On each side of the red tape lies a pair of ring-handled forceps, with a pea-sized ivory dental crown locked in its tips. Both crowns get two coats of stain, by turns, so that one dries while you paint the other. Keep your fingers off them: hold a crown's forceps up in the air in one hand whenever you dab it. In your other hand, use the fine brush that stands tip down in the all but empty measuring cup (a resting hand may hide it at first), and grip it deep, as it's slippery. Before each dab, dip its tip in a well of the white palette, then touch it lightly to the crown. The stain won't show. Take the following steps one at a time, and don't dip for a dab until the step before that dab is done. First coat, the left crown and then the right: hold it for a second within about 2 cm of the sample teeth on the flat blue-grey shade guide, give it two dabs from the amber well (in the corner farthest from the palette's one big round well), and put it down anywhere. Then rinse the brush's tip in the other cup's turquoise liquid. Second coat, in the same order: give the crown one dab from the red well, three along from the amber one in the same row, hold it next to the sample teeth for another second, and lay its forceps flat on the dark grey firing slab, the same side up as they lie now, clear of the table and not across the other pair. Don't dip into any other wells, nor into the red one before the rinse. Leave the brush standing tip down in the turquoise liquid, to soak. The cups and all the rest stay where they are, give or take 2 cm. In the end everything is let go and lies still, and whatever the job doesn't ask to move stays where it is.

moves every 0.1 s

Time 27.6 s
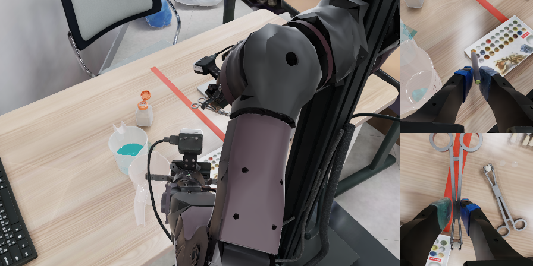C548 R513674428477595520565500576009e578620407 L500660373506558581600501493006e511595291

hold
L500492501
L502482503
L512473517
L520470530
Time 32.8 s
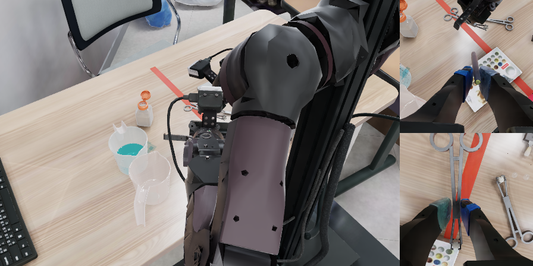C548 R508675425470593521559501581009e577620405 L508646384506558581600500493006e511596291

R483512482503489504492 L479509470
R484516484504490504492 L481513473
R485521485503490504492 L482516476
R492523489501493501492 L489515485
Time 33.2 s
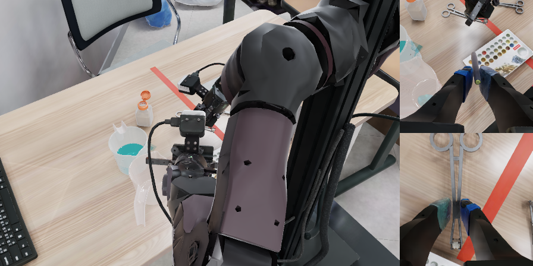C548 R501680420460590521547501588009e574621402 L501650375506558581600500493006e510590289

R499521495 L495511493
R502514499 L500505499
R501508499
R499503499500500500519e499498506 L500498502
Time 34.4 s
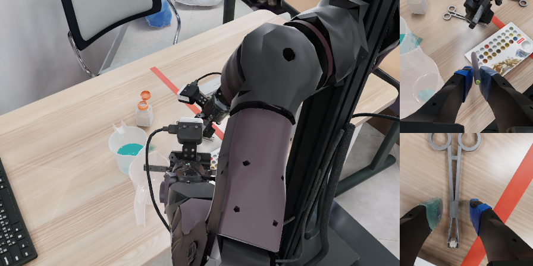C548 R500685419460590520545501589026e573620403 L500653373506559580600500493006e510590289

R503481503
R507476506500498501500
R517480515501495502500
R524487520501493502500e531494520
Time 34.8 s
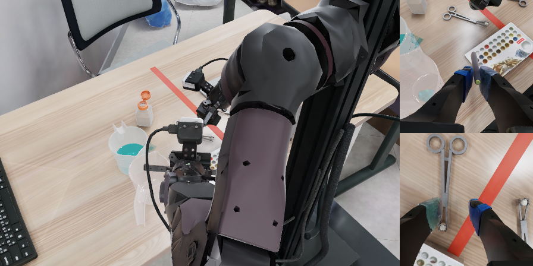C548 R505677423458589519541500591026e579619407 L500653373506559581600500493006e510590289

R525493519500495501500e528494517
R525495519501494501500
R523494518500493503500
R524496520501495502500
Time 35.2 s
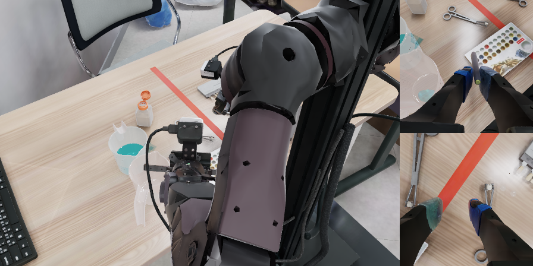C548 R515675431455588516532499595026e590616413 L500653373506559581600500493006e510590289

R521499515500497501500
R515500509499497501500
R512502507500497501500
R512503507
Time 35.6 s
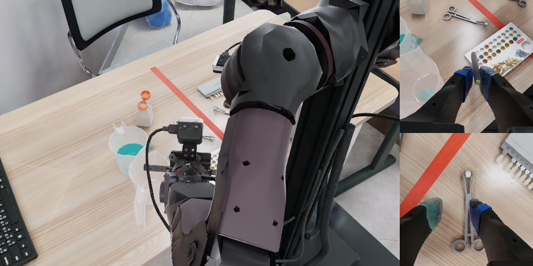C548 R520675435453587515528499596026e596614415 L500653373506559581600500493006e510590289

R510503505499498500500
R508502504
R507502505500499500500
R505501504
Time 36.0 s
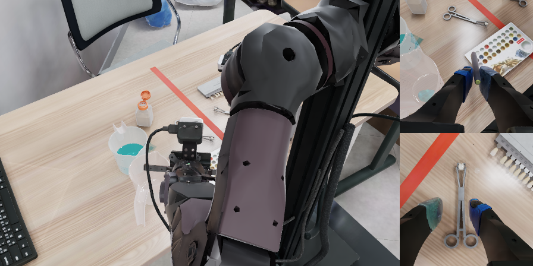C548 R523676437452587513526499597026e598613416 L500653373506559581600500493006e510590289

R504504503
R504506502
R503506501499500501500
R502503499
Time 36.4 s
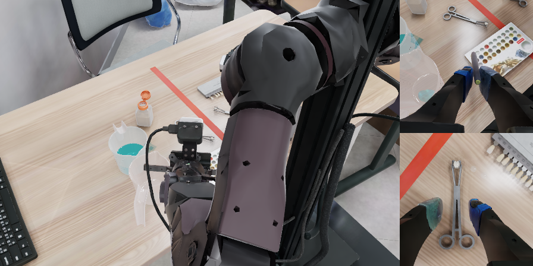C548 R524677438451586513525499597026e598613416 L500653373506559581600500493006e510590289

R502502499
hold
hold
hold
hold
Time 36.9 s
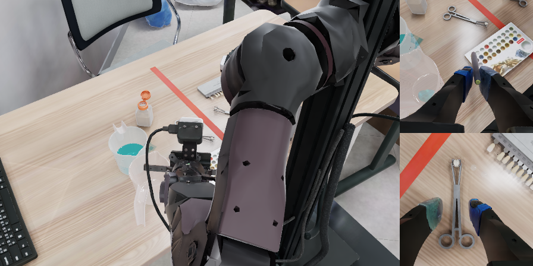C548 R524677438451586513525500597026e598613416 L500653373506559581600500493006e510590289

hold
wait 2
R501507499
R501513499
R502520497
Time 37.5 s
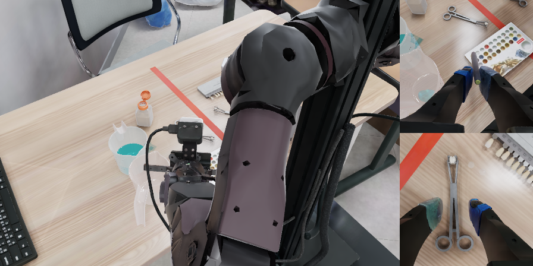C548 R525680439451586513527500596026e598614415 L500653373506559581600500493006e510590289

R500523496
R501518496
R501511497
R499504499500499499482
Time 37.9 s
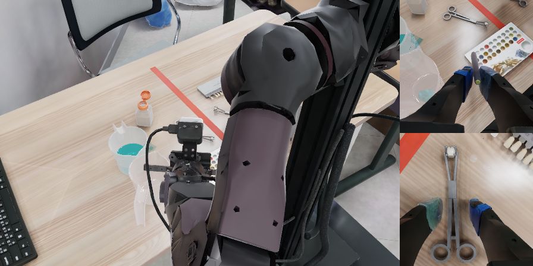C548 R525686438451586513527501596021e595615414 L500653373506559581600500493006e510590289

R499502498500499499482
R499500499501499500491
hold
hold
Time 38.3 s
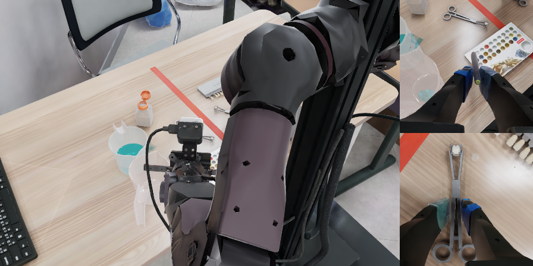C548 R525686438452587513526501596010e595615414 L500653373506559581600500493006e510590289

hold
R499496499500499499491
R500491499500499499491
R499483503500502500491
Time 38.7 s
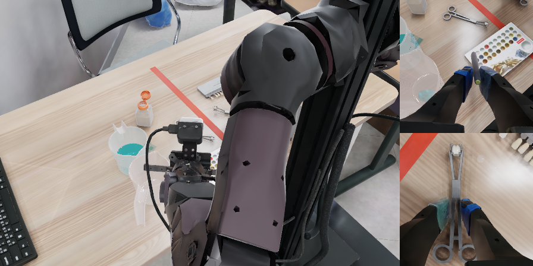C548 R525685437453587512525500597009e596615414 L500653373506559581600500493006e510590289

R501478507500504500491
R503480512499509499491
R505484517499513497491
R507487521498515496491
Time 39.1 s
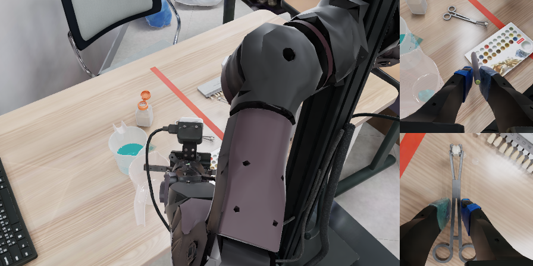C548 R528679441459590516538501593009e597614415 L500653373506559581600500493006e510590289

R506488523498516496491
R507489525499517496491
R506490524498516496491
R502493514499510498491
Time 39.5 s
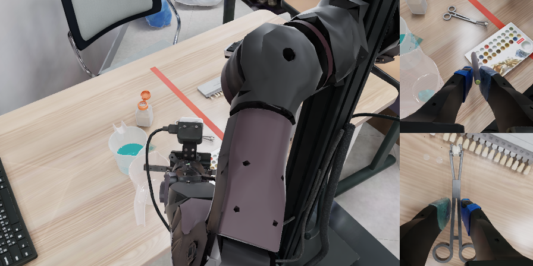C548 R531676449469593521556500583009e595613417 L500653373506559581600500493006e510590289

R500497513499508499491
R502501512498509498491
R501500511499508499491
R499503506500504500491
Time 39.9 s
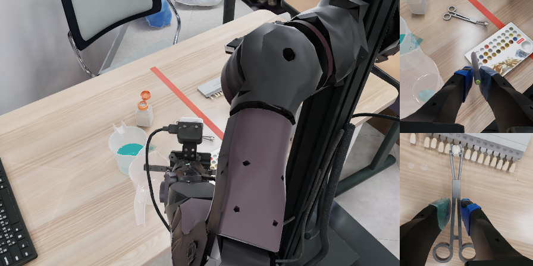C548 R532677453474594522564500577009e593613418 L500653373506559581600500493006e510590289

R498506503
R499506503
R499505503500501500491
R498504502
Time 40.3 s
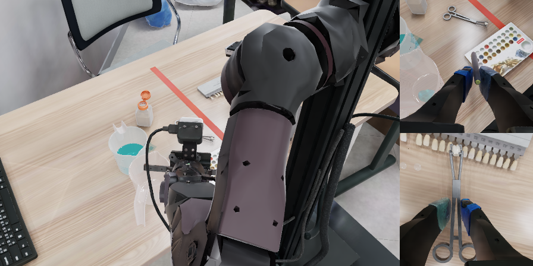C548 R533680453475594522565500576009e592614417 L500653373506559581600500493006e510590289

R497504502
R497505502
R498504501
R498501501
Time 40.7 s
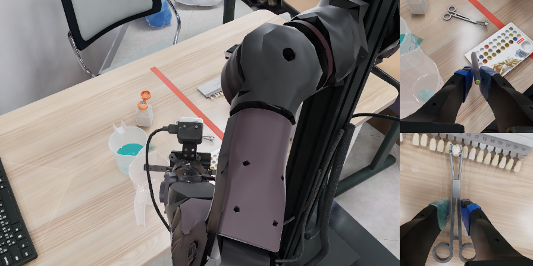C548 R533682453475594522566500575009e590614417 L500653373506559581600500493006e510590289

R498499501
R498499501
R498498501
R498498501
R498499501
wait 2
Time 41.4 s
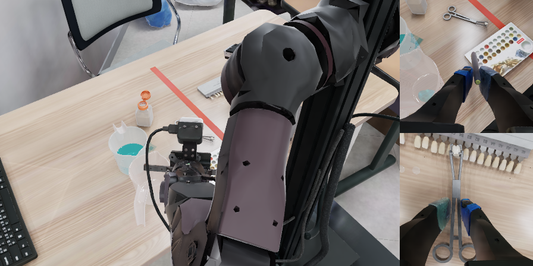C548 R532682453475594522566500576009e590614417 L500653373506559581600500493006e510590289

hold
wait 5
R500496499
R500491499
R498488489500497501491
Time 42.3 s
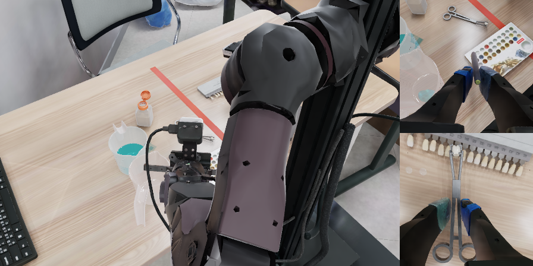C548 R531679453473594522564500577009e591614417 L500653373506559581600500493006e510590289

R499487481501495502491
R496493469501491503491
R496499462500489503491
R498502467500491502491
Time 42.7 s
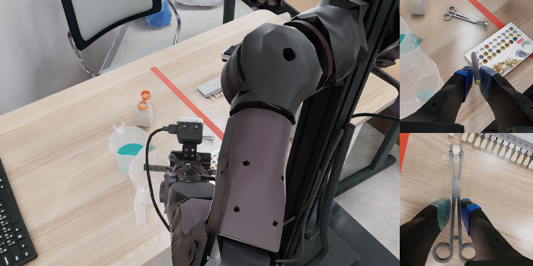C548 R528676442466592520555502584009e596614415 L500653373506559581600500493006e510590289

R497501469501491502491
R496500466501490502491
R496501467500491502491
R496502467500491502491
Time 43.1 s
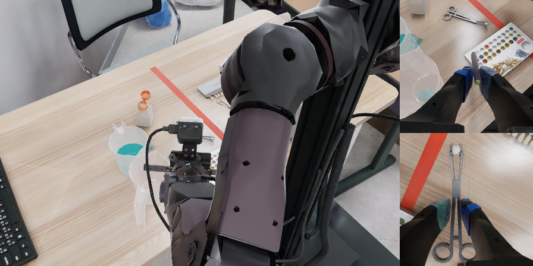C548 R526675430461590518543501590009e599616412 L500653373506559581600500493006e510590289

R495501465501490503491
R496501467500491503491
R495501467500491503491 L500505499
R494500466501490503491 L500509499
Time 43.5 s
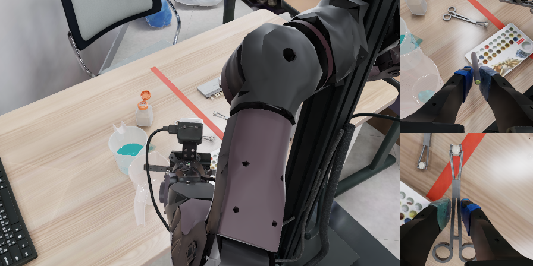C548 R523675419455588515531500595009e600616410 L500654373506559581600501492006e510591289

R494501466500491502491 L500510499
R495501471499493502491 L500509499
R495500476500494502491 L500509499
R497500479500494502491 L500508499
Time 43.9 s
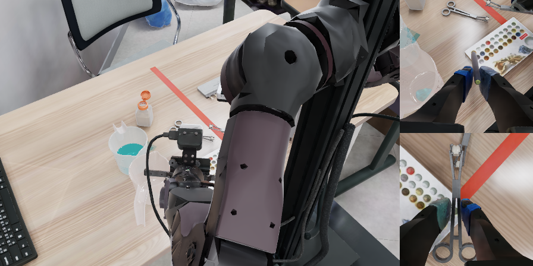C548 R521675409450586511521500598009e600618408 L500657373506559580600501492006e510593290

R497500481499495501491 L500506500
R499501485499497501491e501504491 L501505500
R499500488499498501491e501504492 L501504500
R500501490499498500491 L501504499
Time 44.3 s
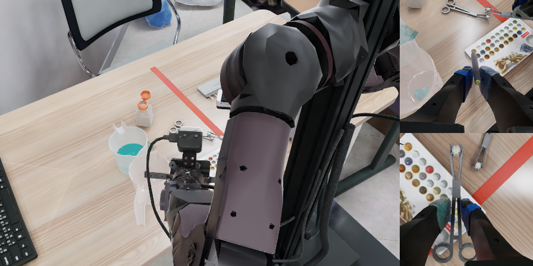C548 R520675404449585508516500599009e600619406 L500659373506559580600501492006e510594291

R499500492 L500503499
R499500490500498501491 L501503500
R499500489499497501491 L501503500
R500501490 L501503500
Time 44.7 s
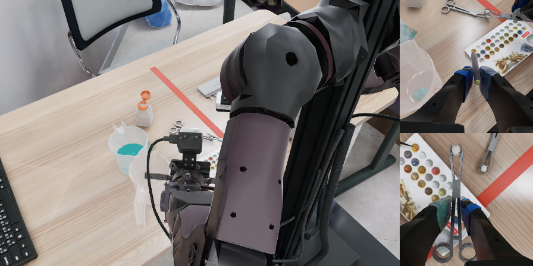C548 R519675402448585508513499599009e599619405 L500659373506559581600501492006e510595291

R500500493 L500503499
R501500495 L501502499
R501501497 L501502498
R501501497 L501502499
R501501497 L501502499
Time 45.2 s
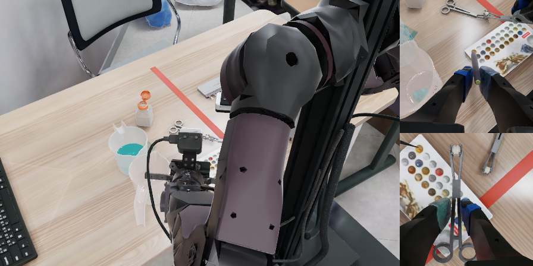C548 R519675402447585507513500599009e599619405 L500660373506558581600501492006e510595291

R501501497 L500502499
R501501498 L500502498
L500502498
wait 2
L500492499
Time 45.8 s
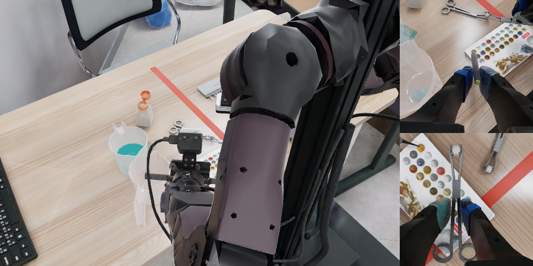C548 R519675401447585507513500599009e599619405 L500660373506559581600501492006e510594291

L500483499
L503470505
L506461512
L512463523
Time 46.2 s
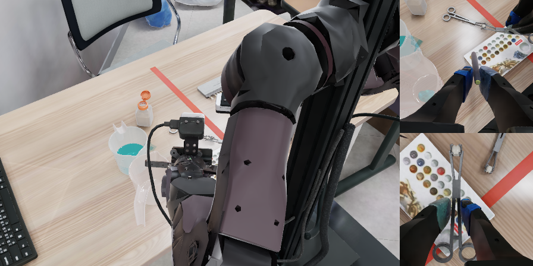C548 R519675401447585507513500599009e599619405 L501650374505561579600500493006e510590289

L517469531
L514479527503501500495
L508488519504501500495
L504495512
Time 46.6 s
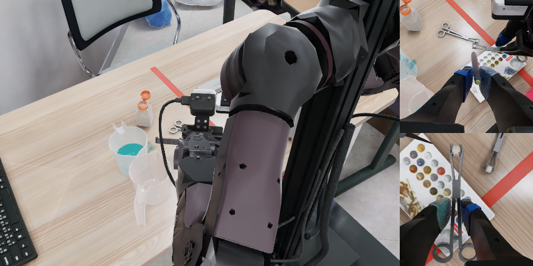C548 R519675401447585507513500599009e599619405 L506645382506560579600500492006e509593290

L503495510
L503495510
L503497508
L502500507
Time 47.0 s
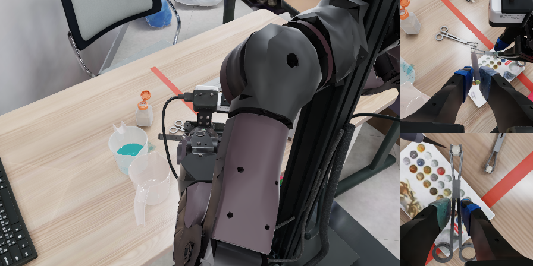C548 R519675401447585507513500599009e599619405 L507645384506560580600501492006e509596292

L500499504
L499497503
L500496503
L500496503
L499496503
L500496502
L500497502
L500498501
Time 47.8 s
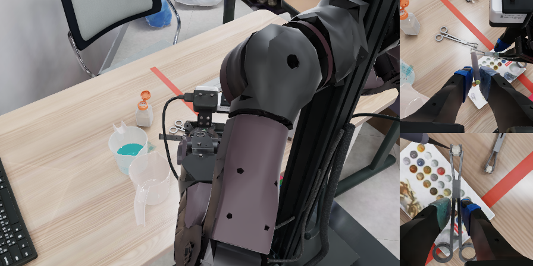C548 R519675401447585507513500599009e599619405 L507646385506560580600501492006e509596292

L500498501
hold
hold
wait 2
L500503500
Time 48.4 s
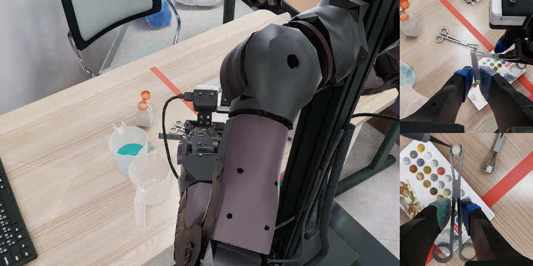C548 R519675401447585507513500599009e599619405 L507645385506559581600501492006e509597292

L500505500
L500508499
L500508499
L500506499
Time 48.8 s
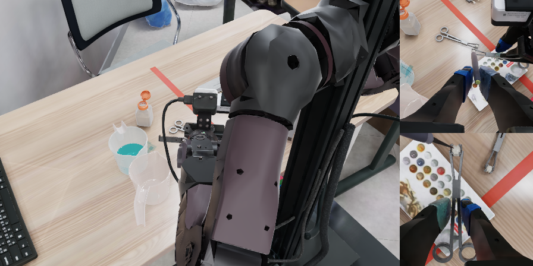C548 R519675401448585507513500599009e599619405 L507647385506559581600501492006e509597292

L500503500
L500503499
L500502499
L500502499
L501502499
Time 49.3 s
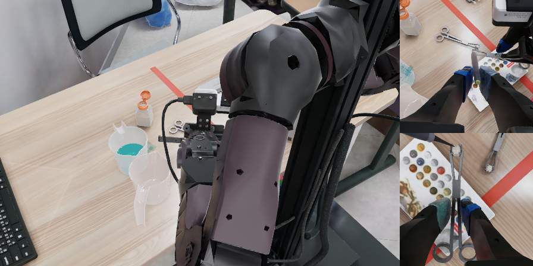C548 R519675401448585507513500599009e599619405 L506647385506558581600501492006e509597292

L500502499
hold
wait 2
L500497497
L500493494
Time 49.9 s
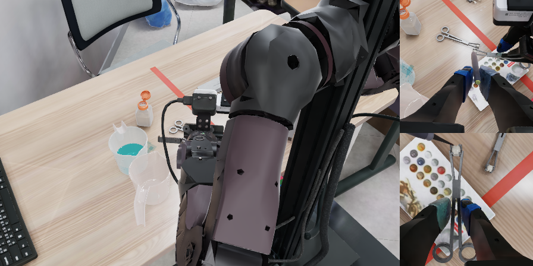C548 R519675401448585506513500599009e599619405 L506647384505559581600501493006e509596292

L494494484
L489498476
L486509473
L487515475
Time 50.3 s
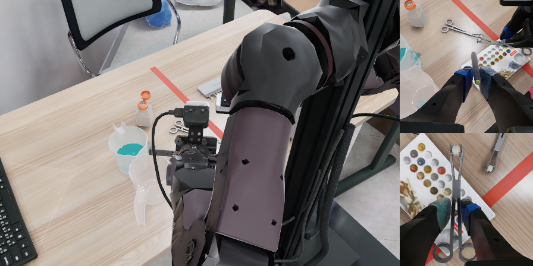C548 R519675401448585506513500599009e599619405 L502648376506558581600500492006e509590289

L490512483
L495513493
L498515498
L498514500
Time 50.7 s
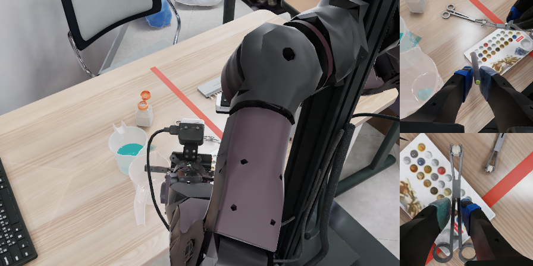C548 R519675401448585506513500599009e599619405 L501654372506560580600501492006e509590289

L498510501
L499506502
L499504502
L499505502
